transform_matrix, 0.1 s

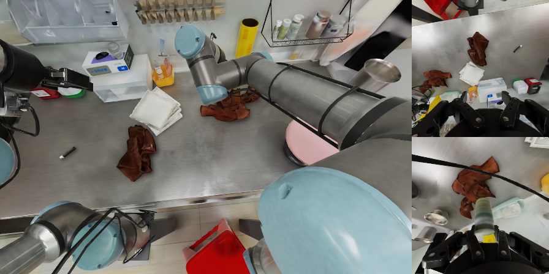R 634 -65 258, 56 -39 -73, 57 82 -1, 50. L 376 357 415, 47 -1 -88, 3 100 1, 87. Camera 77 10 746, 43 1 -90, 1 -100 0
right matrix: -0.602 0.568 0.562 0.634 0.410 0.823 -0.393 -0.065 -0.685 -0.006 -0.728 0.258; gripper: 0.050
left matrix: -0.882 0.030 0.471 0.376 0.029 1.000 -0.008 0.357 -0.471 0.007 -0.882 0.415; gripper: 0.087

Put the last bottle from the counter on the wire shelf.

right matrix: -0.561 0.644 0.520 0.728 0.466 0.765 -0.444 -0.152 -0.684 -0.007 -0.730 0.303; gripper: 0.011
left matrix: -0.882 0.031 0.471 0.375 0.030 1.000 -0.008 0.357 -0.471 0.007 -0.882 0.416
